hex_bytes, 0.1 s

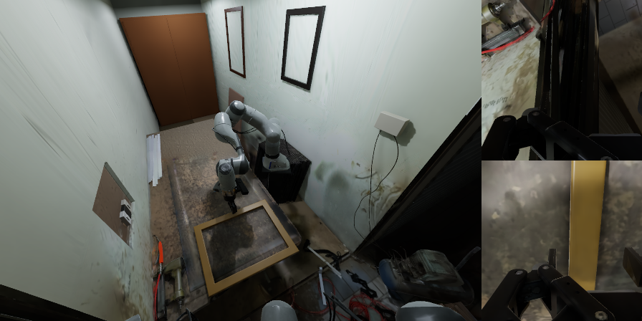R -111 919 649, 1 100 1, 39 0 -92, 69. L -288 612 -8, -46 89 3, -12 -3 -99, 87. Camera 1001, -4 64 77, 100 6 0

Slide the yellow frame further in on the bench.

7FB7FB8A2800800800331800800800800800800016
